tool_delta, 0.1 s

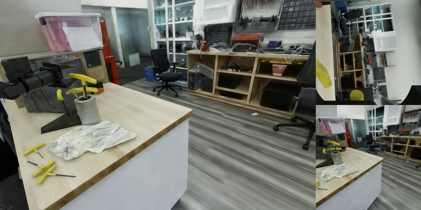R -389 143 684, 31 -1 95, 10 -99 -4, 55. Camera 442, -3 44 90, 100 7 0

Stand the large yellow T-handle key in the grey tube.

R500532457497499499499
